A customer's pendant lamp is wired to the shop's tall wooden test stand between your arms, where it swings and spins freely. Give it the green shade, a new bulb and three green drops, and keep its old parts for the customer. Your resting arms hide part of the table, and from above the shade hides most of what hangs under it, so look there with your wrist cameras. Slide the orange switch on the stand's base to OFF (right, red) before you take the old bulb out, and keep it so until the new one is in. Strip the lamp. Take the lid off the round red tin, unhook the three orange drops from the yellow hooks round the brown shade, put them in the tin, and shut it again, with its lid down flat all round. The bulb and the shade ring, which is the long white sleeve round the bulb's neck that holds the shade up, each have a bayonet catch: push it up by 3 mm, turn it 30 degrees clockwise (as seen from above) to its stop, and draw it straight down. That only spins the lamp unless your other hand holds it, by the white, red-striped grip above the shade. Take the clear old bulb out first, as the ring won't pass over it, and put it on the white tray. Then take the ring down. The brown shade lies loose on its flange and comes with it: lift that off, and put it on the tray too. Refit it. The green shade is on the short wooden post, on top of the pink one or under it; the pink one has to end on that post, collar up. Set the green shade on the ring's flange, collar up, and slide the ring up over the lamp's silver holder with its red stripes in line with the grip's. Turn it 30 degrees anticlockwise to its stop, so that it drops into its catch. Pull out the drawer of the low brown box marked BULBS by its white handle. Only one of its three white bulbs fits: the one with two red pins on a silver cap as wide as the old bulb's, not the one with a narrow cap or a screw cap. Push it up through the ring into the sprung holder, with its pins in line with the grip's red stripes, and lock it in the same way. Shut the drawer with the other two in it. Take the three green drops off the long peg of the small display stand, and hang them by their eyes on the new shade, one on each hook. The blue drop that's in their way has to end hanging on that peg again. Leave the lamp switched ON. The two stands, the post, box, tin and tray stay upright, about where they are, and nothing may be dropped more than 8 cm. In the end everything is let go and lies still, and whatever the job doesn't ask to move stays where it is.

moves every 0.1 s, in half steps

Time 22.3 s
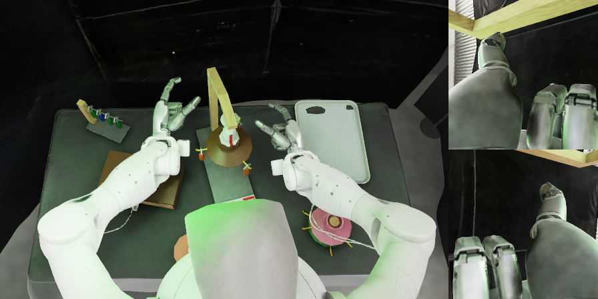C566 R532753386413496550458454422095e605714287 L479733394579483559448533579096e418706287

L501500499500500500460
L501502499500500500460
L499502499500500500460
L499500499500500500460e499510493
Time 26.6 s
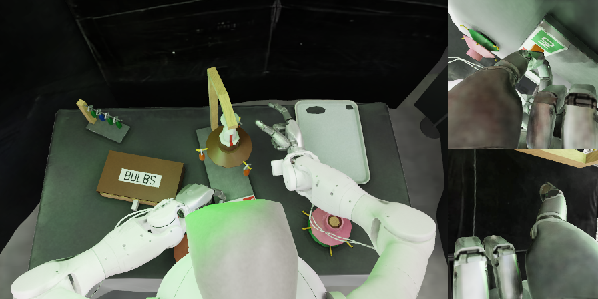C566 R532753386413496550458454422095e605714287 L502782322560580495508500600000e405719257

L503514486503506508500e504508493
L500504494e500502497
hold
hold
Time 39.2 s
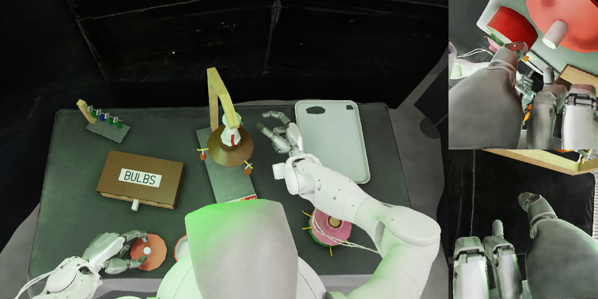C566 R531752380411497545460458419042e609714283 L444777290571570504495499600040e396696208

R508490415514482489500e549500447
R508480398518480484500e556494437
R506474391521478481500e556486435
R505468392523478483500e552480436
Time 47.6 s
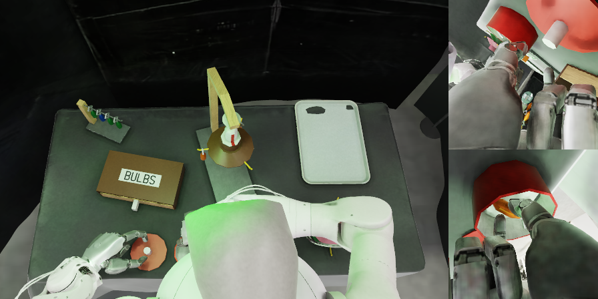C566 R481783293494598483596501471019e586719295 L444777290571570504495499600040e396696208

R500500500500500500509
hold
hold
hold
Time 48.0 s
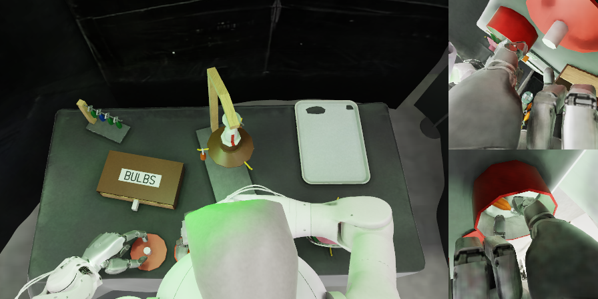C566 R481783293494598483596501471023e586719295 L444777290571570504495499600040e396696208

R500482500
R500466500
R500452503
R501446501
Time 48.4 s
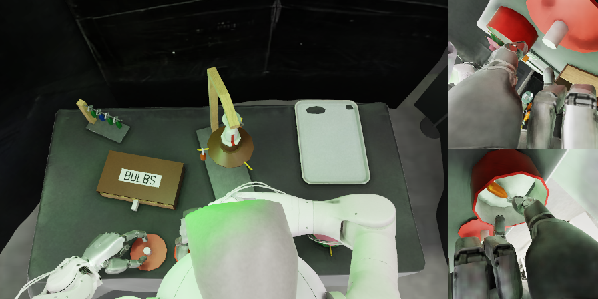C566 R481775293494598483596501471023e587717296 L444777290571570504495499600040e396696208

R501468501
R501492501e501488507
Re500490506
hold
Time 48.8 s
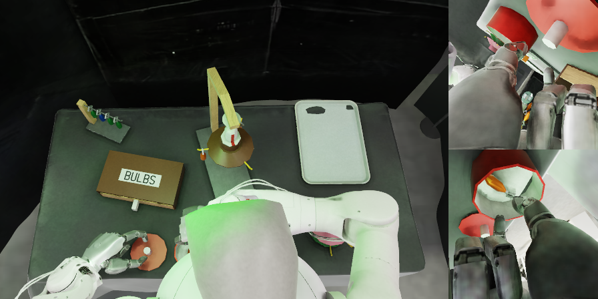C566 R481772293494598483596501471023e588715297 L444777290571570504495499600040e396696208

hold
hold
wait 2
R501500501500500500517
R501500501500500500517
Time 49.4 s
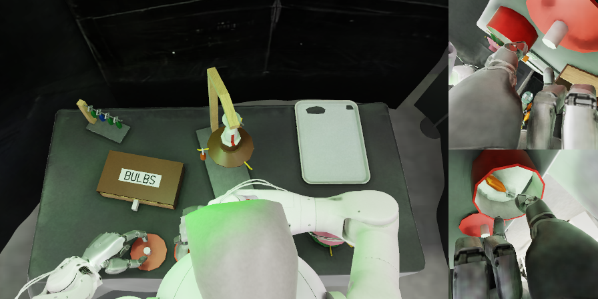C566 R481772293494598483596501471035e588715297 L444777290571570504495499600040e396696208

R501500501500500500509
hold
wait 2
R503496506494506503500e508504494
R513488518475518511500e531514477
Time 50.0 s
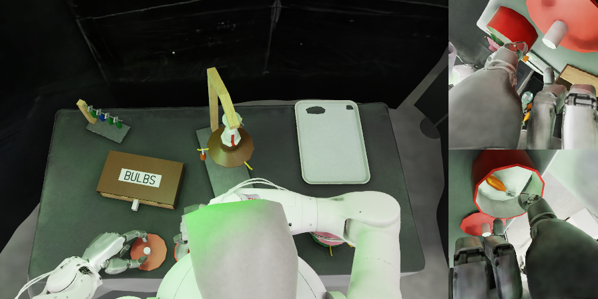C566 R482771294491597478594502467039e591715295 L444777290571570504495499600040e396696208

R531478542455532526500e558524456
R556470575447548537500e579526434
R587464603445558544500e589520419
R624460625452564548500e591508410
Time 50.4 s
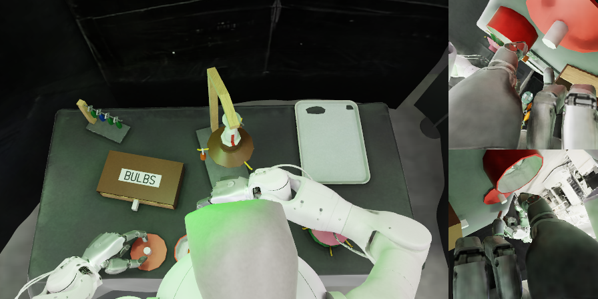C566 R496763312451574455574508433039e606719281 L444777290571570504495499600040e396696208

R652462630469564545500e584494412
R665464620482560538500e572484419
R646470591493548527500e553480437
R595482552499530513500e532484462
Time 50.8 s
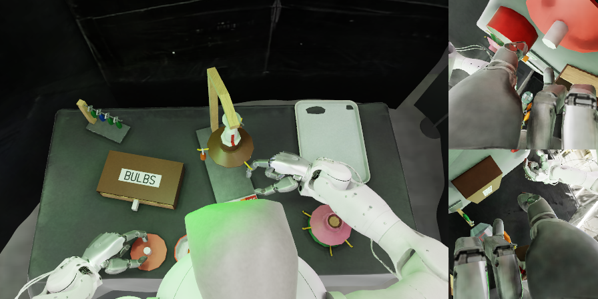C566 R526755334419553473539514409039e619717267 L444777290571570504495499600040e396696208

R537494517499510504500e511492486
R507500501
hold
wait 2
R494490523497506506500e490508507
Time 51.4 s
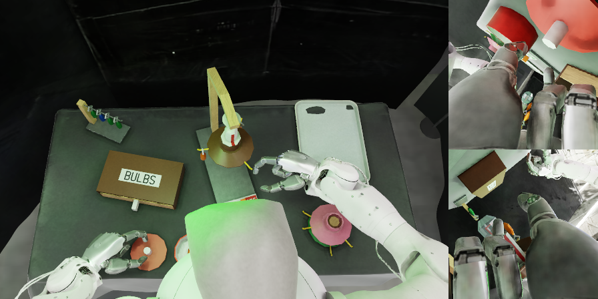C566 R528754336417551476536514408039e619717266 L444777290571570504495499600040e396696208

R485468578489520523500e468526527
R477444632479534541500e441542546
R476434647473536550500e424546551
R480440629473530547500e425538547
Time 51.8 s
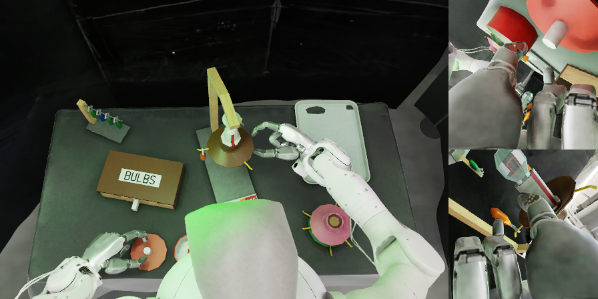C566 R525743363403521491510505401039e609724274 L444777290571570504495499600040e396696208

R488462581482520533500e448522530
R493486530492508514500e480508511
R499498504
hold
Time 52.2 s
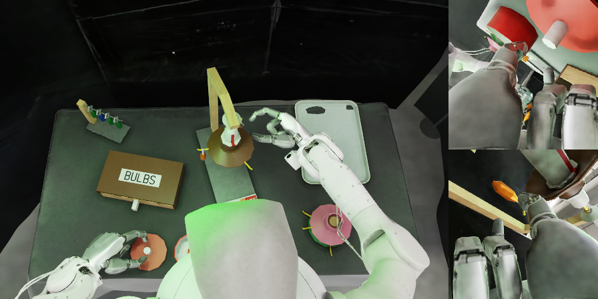C566 R523739370401510496504500400039e603727277 L444777290571570504495499600040e396696208

hold
hold
R480504500e490504504
R443510495e475512509
R433510491e472514509
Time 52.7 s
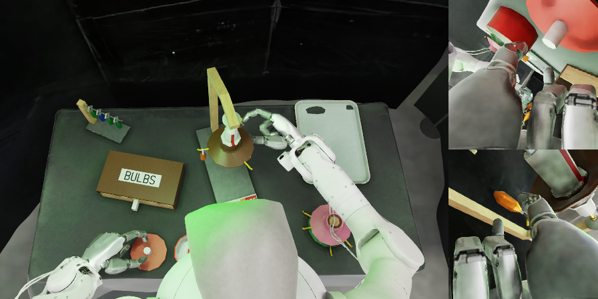C566 R516741369401510496504500400039e600728278 L444777290571570504495499600040e396696208

R466504495e484508504
R493502499
hold
hold
hold
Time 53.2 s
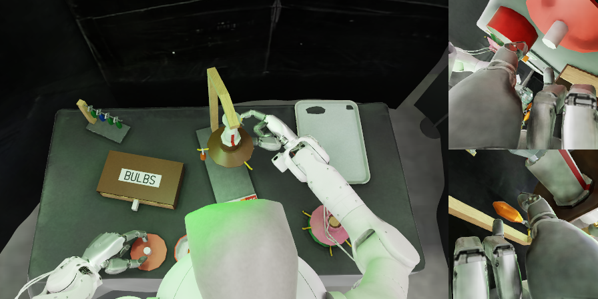C566 R514741369401510496504500400039e599729278 L444777290571570504495499600040e396696208

R500500500501500499466
R500500500501500499466
R500500500500500500490
hold
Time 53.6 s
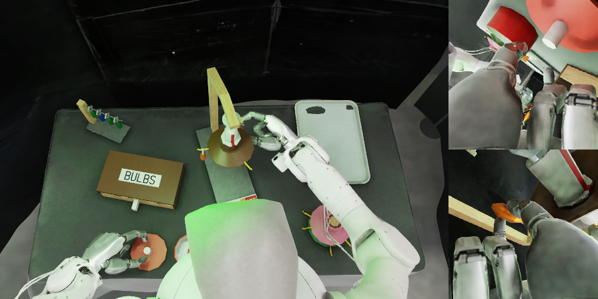C566 R514741369401510496504500400012e599729279 L444777290571570504495499600040e396696208

hold
hold
R503490508
R507480516
R510472524
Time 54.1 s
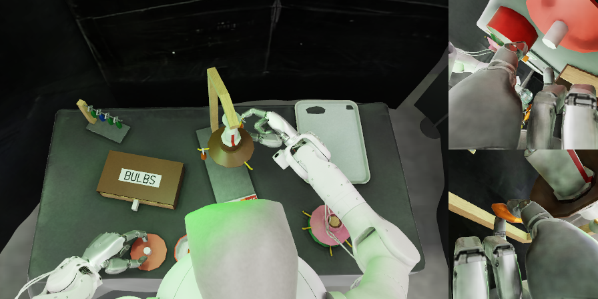C566 R515738371401510496504500400012e599728280 L444777290571570504495499600040e396696208

R512470528
R506480517
R501494504
hold
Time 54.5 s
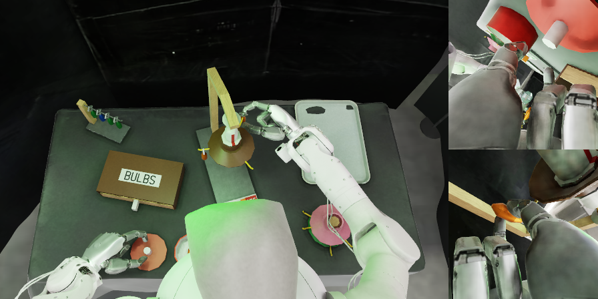C566 R516735374401510496504500400012e599726281 L444777290571570504495499600040e396696208

hold
R506500494503498497500e508496497
R522500477506496489500e532486487
R544502456511494480500e562472471
R558506436514494472500e582460460
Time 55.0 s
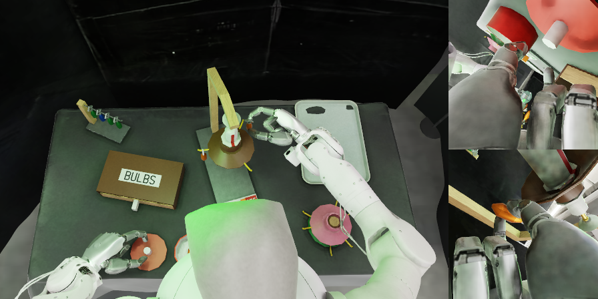C566 R522735367403521493508505400012e607722277 L444777290571570504495499600040e396696208

R560508419515492467500e587448448
R557512413511490469500e582440446
R550514412508490472500e569440447
R538512428506492477500e551448454
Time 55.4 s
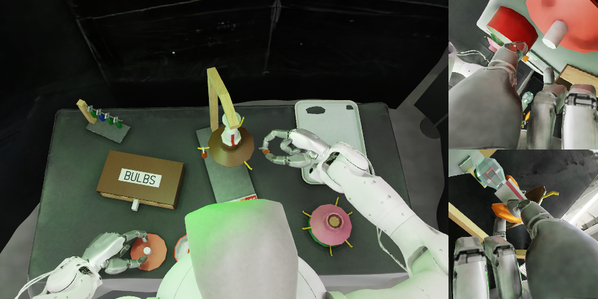C566 R532738348410542489517510402012e623711267 L444777290571570504495499600040e396696208

R524508456503496486500e530466473
R510502484e511486489
hold
hold
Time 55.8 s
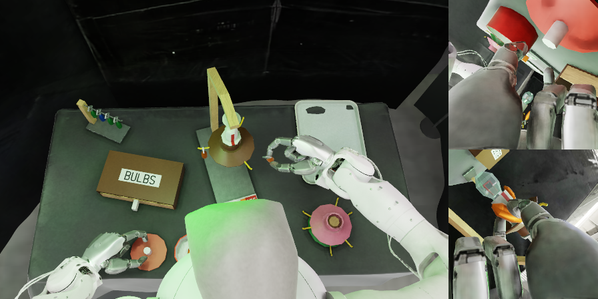C566 R534738345412546488519510402012e626708265 L444777290571570504495499600040e396696208

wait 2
R484512490497496497500e496504504
R440546464493488487500e483516520
R386582427493476476500e466530537
R354600392494466466500e451538553
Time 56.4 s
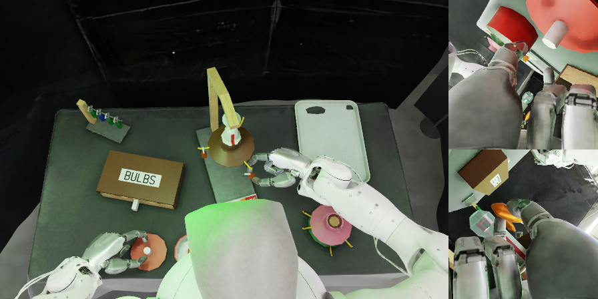C566 R518752333422557475532503405012e621712270 L444777290571570504495499600040e396696208

R344602365501460462500e438538560
R352592351511456460500e428534564
R377574357521456462500e428526561
R409556376525462469500e432518551
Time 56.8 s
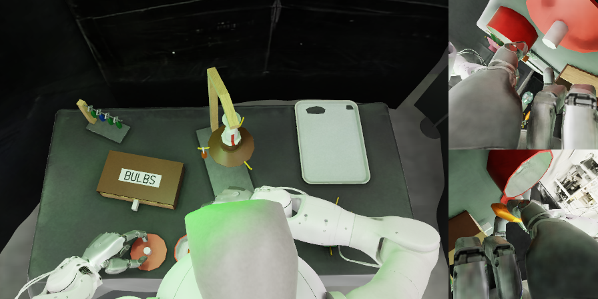C566 R490771303452580463559498419012e607718282 L444777290571570504495499600040e396696208

R437538401524470479500e445510541
R466520441517482489500e468504524
R489506480507494496500e489500509
hold
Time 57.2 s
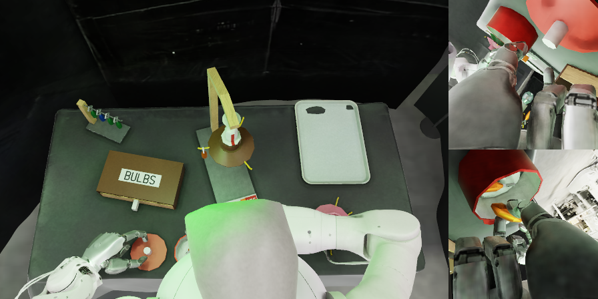C566 R483775293463587467568501426012e601719287 L444777290571570504495499600040e396696208

hold
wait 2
R500514500e496504499
R500538500e491512494
R501542499e491514494
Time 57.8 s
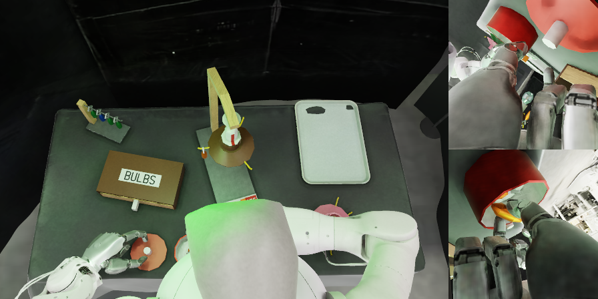C566 R484780293463587467568501426012e600720286 L444777290571570504495499600040e396696208

R500522497e494508497
R499504499
hold
hold
hold
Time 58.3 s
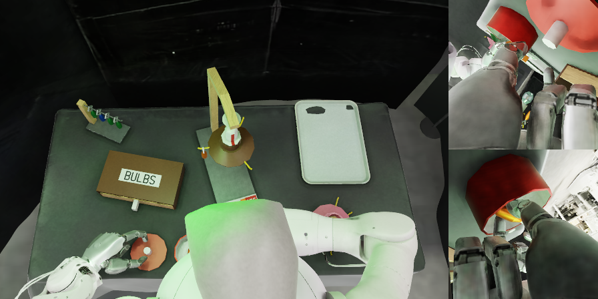C566 R483781292463587467568501426012e599721286 L444777290571570504495499600040e396696208

R500500500500500500516
R500500500500500500516
R500500500500500500509
hold
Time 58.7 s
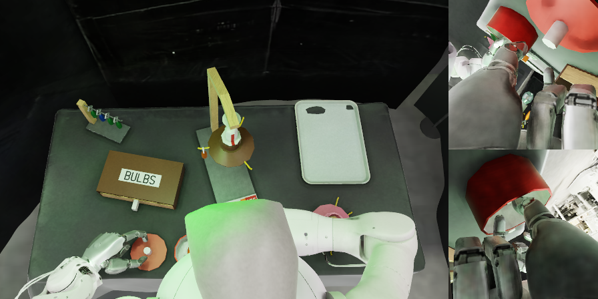C566 R483781292463587467568501426023e599721286 L444777290571570504495499600040e396696208

hold
hold
hold
R500484500
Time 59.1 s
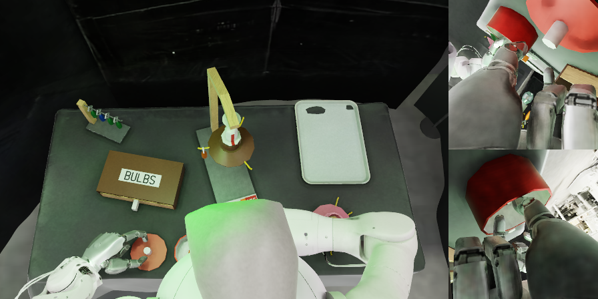C566 R483781292463587467568501426023e600721286 L444777290571570504495499600040e396696208

R500466500
R500452503
R501446501
R503470503
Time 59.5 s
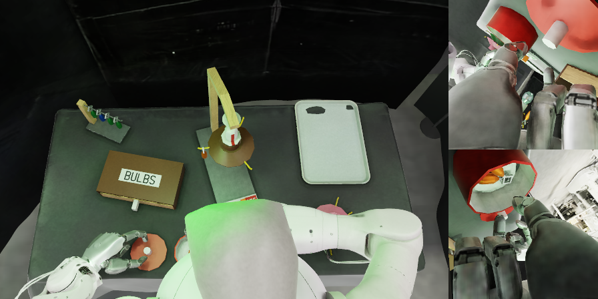C566 R483771292463587467568501427023e601718287 L444777290571570504495499600040e396696208

R503494503
hold
hold
hold
R501500501500500500539
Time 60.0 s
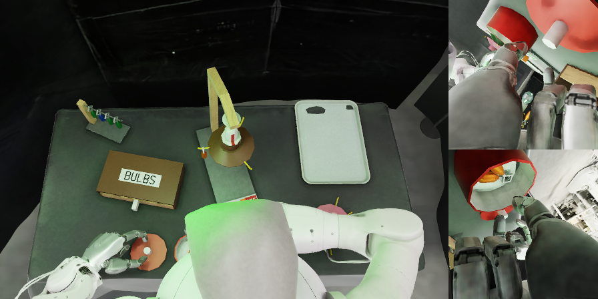C566 R483771292463587467568501426033e601718287 L444777290571570504495499600040e396696208

R501500501500500500539
R501500501500500500519
hold
hold
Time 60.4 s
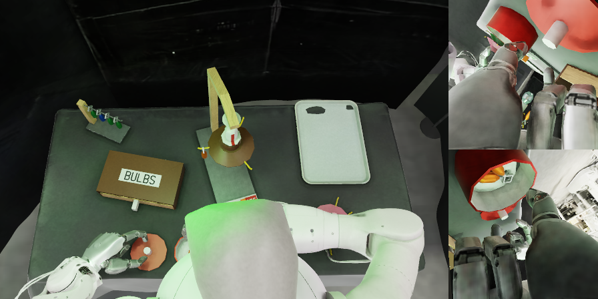C566 R484771293463587467568501426060e602718286 L444777290571570504495499600040e396696208

hold
R511504523493506501500e508500494
R547508575480522506500e532498476
R596508634468542513500e556492454
R644500670465554521500e569486442
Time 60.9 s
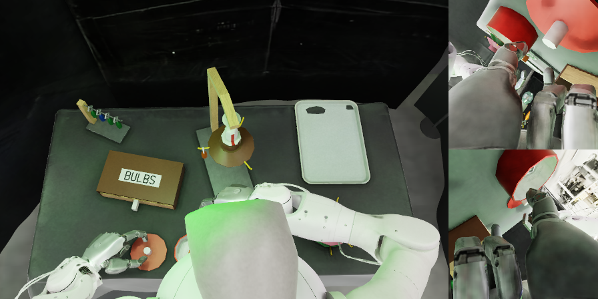C566 R498771313448577462551491414060e609717281 L444777290571570504495499600040e396696208

R675484673472558528500e569478439
R675474647483552526500e558476444
R621476591493534516500e535482464
R548490531497512506500e513492487
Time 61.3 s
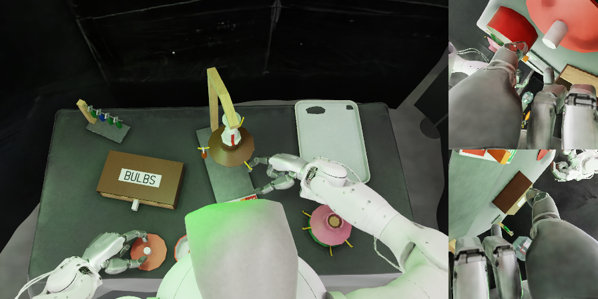C566 R527767339427563473524487404060e619713271 L444777290571570504495499600040e396696208

R509498506
hold
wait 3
R485482518502502513500e489512506
R459436558507504541500e463540517
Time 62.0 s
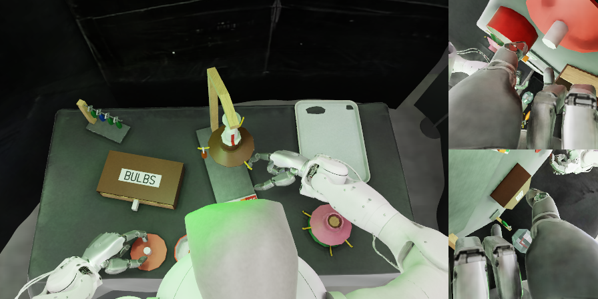C566 R525763343421556475524490403060e618715272 L444777290571570504495499600040e396696208

R448404581510506561500e441558523
R464424562506508551500e449546517
R485470524502504521500e477520506
R497494506
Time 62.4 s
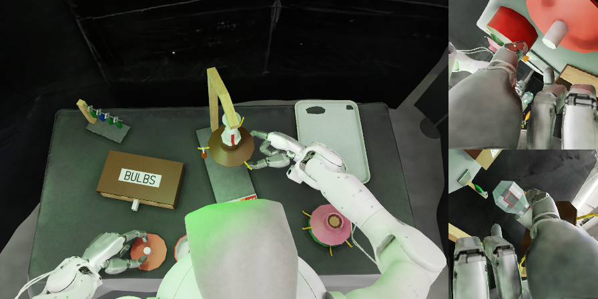C566 R519750353408534480521500402060e610722275 L444777290571570504495499600040e396696208

hold
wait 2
L504494510501498496500e501506501
L517482534504490484500e506522503
L533468561507482470500e511542508
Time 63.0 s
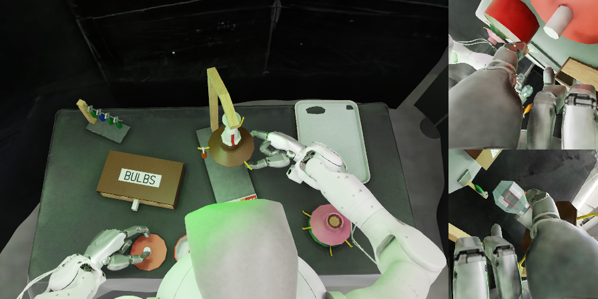C566 R519750353408534480521500402061e610722275 L447775295576564509490498599040e397699209

L546452582510478462500e516558515
L553440594511480455500e519564524
L556434594511482452500e520566534
L554432584511486455500e519558538
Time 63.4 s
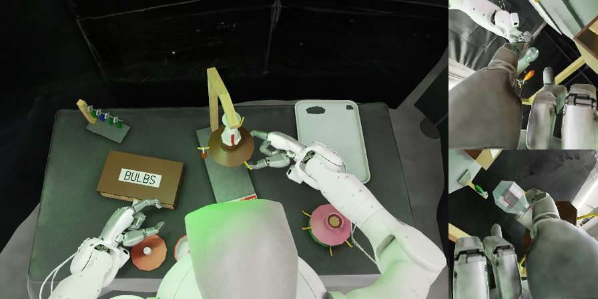C566 R519750353408534480521500402061e610722275 L458762313591534525475497597040e400711214

L543442568508492463500e516544535
L527462541504496479500e510528524
L510486515501500493500e506510508
L503498503
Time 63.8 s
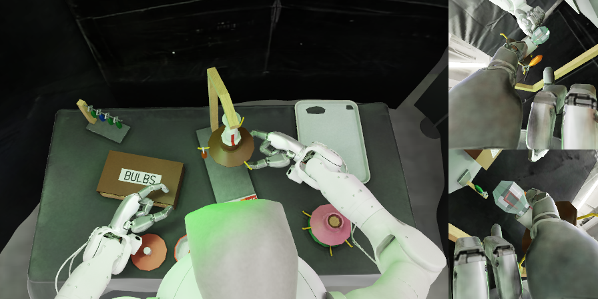C566 R519750353408534480521500402061e610722275 L463756321594521528472498596040e402717219

hold
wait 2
L504496507e501504504
L513488524500502494500e500510523
L526478545501506490500e500516545
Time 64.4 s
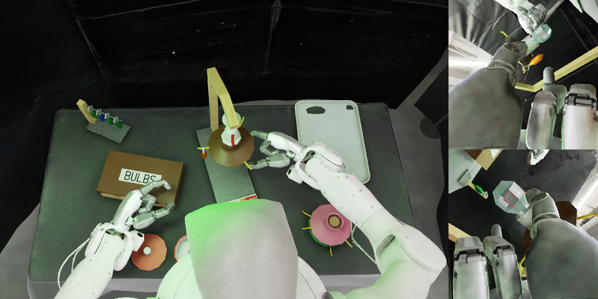C566 R519750353408534480521500402061e610722275 L465754324595518526473499596040e402718222

L534468562503508489500e500518565
L540458570501510490500e501514576
L542452572501512493500e499508581
L539450569503512494500e501500582
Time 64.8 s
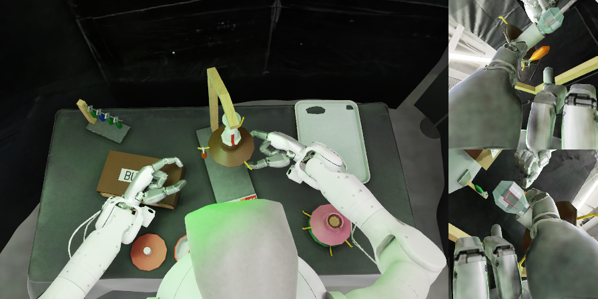C566 R519750353408534480521500402061e610722275 L474746338598511519481500598040e402721237

L533454561501510496500e501494574
L524462547501508499500e500490557
L514476528e500492534
L504490510e500498514
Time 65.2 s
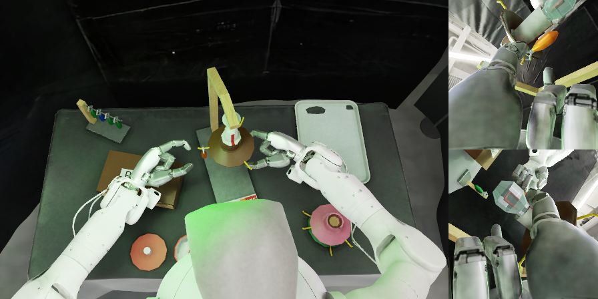C566 R519750353408534480521500402061e610722275 L479739346598510514486499599040e403720248

hold
hold
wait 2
L523506508e513514510
L567514518e536536527
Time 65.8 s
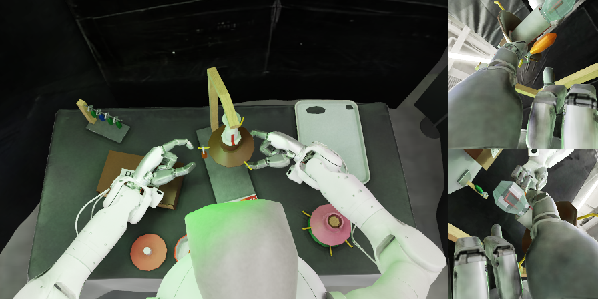C566 R519750353408534480521500402061e610722275 L482741348598511514486500599040e404721249

L579510516e541538529
L542502508e523518517
L509500503
hold
